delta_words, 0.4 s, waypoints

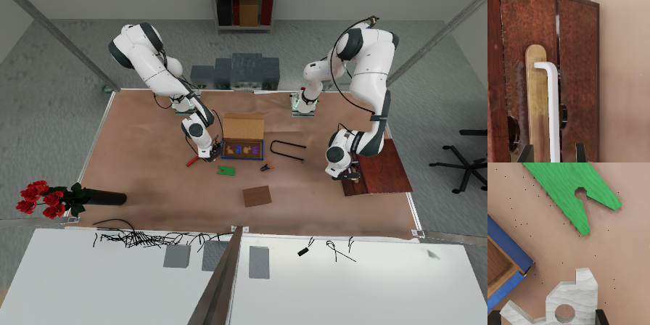R -227 956 375, 3 100 2, -73 4 -69, 73. L 614 849 243, 64 76 3, -76 64 -2, 35. Camera 1063, -1 95 31, 100 1 0

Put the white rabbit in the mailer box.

R right 26 up 6 away 70 tipnear 2 ccw 33 tipleft 1 close 40 L right 0 open 1
